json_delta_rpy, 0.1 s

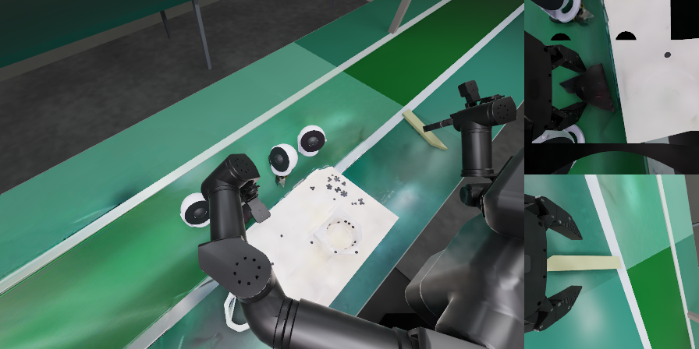R 263 -672 44, 46 -18 -87, -37 -93 0, 108. L 558 188 0, 25 -6 -97, 15 99 -2, 79. Camera 232 367 807, 39 -35 -85, -67 -75 0

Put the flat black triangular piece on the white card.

{"left": {"position": {"x": -0.1, "y": 0.3, "z": 3.0}, "grip": 0.35}}
